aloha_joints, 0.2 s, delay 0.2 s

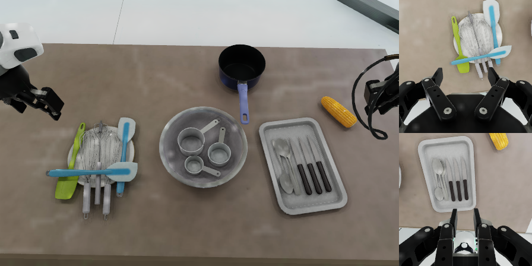R joints 12 -21 -8 -120 -4 100 2, 450 -385 314, 0 0 -100, 7 -100 0, 27. L joints 12 -26 -19 -126 -6 103 10, 432 363 291, 1 4 -100, -19 -98 -4, 81. Camera 143 -4 790, 45 1 -89, 3 -100 0
[0.216, -0.461, -0.339, -2.191, -0.106, 1.793, 0.179, 0.92, 0.206, -0.368, -0.146, -2.096, -0.062, 1.742, 0.028, 0.31]

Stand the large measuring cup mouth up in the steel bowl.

[0.276, -0.508, -0.292, -2.178, -0.146, 1.719, 0.024, 1.00, 0.206, -0.368, -0.146, -2.096, -0.062, 1.742, 0.028, 0.31]
